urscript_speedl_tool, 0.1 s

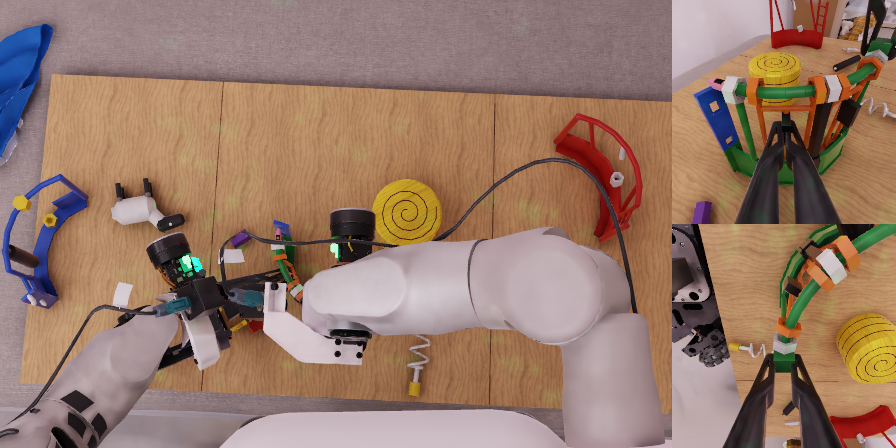R 10 922 78, 0 100 -1, 4 1 100, 11. L -59 956 114, 90 16 40, 41 0 -91, 4. Camera 1058, 0 98 18, 100 0 0

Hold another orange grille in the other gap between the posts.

speedl(in_tool([0.015, 0.001, -0.001, -0.03, -0.03, 0.05]), a=5) # right
rq_move(255) # right
speedl(in_tool([-0.002, -0.006, -0.008, 0.00, 0.00, 0.00]), a=5) # left
rq_move(255) # left
